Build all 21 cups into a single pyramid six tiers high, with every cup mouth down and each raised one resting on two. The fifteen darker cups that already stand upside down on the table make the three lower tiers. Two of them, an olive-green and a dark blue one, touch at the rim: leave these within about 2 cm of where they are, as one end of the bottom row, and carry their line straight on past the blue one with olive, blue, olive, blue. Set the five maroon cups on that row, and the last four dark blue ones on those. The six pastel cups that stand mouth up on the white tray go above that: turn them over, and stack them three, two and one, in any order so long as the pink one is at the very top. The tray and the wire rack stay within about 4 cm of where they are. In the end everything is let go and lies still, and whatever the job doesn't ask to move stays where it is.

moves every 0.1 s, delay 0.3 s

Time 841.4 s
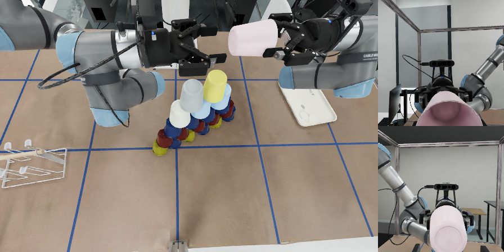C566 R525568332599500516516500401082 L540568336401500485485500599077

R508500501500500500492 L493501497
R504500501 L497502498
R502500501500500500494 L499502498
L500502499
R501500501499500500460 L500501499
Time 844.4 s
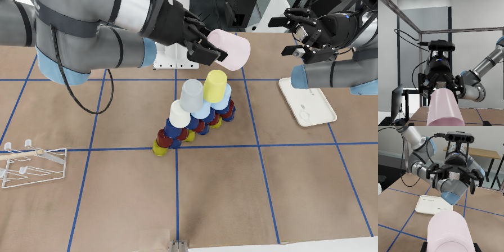C566 R521571331581556518527493404063 L550565337401500485485500599087

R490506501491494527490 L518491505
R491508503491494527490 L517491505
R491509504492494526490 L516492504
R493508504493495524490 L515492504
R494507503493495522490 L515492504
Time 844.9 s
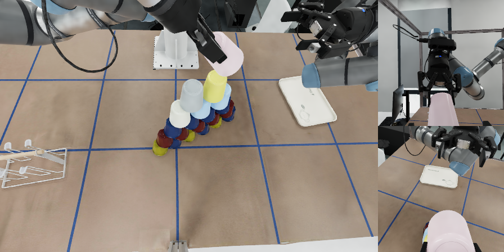C566 R520572330561578515533492406063 L556562338401500485485500599087

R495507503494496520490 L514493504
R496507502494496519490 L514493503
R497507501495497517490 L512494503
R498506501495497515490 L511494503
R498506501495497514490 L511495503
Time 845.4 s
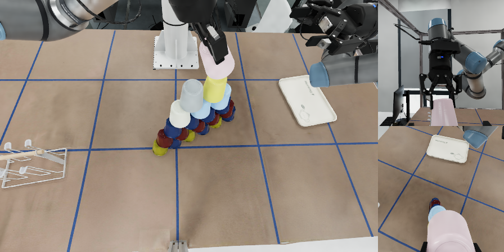C566 R518574331539591511540494408063 L560560338401500485485500599087

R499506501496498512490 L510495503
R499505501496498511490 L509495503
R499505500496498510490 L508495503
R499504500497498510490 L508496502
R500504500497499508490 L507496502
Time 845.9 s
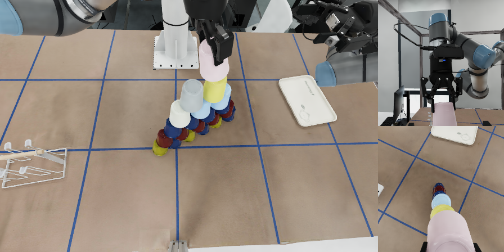C566 R517576331524597508543496410063 L563559339401500485485500599087

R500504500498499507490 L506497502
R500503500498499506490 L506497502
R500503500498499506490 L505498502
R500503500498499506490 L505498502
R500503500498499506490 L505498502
